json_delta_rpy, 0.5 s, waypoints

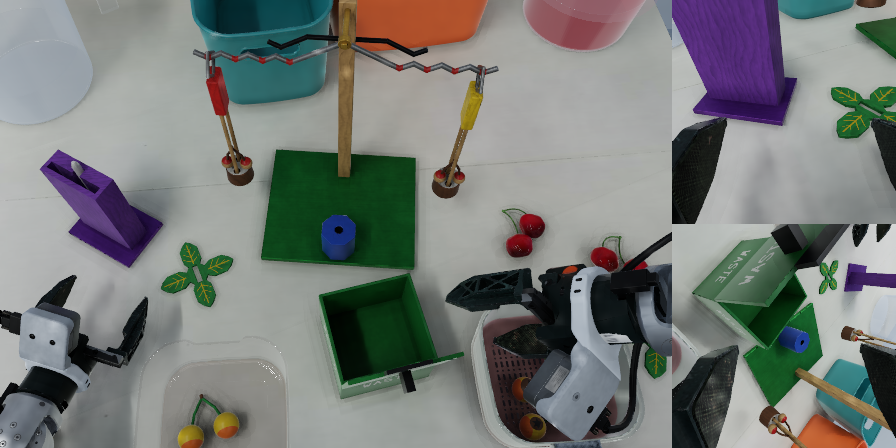R 222 -168 205, 22 65 -73, 35 64 68, 69. L 332 204 56, 91 -33 -23, -36 -93 -9, 82. Camera 80 -32 682, 45 -4 -89, -9 -100 0

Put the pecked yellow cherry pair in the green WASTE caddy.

{"right": {"position": {"x": -9.6, "y": -49.4, "z": -40.7}, "rotation": {"roll": -18.1, "pitch": 9.6, "yaw": -16.3}, "grip": 0.68}, "left": {"position": {"x": 0.0, "y": 0.1, "z": 0.0}}}
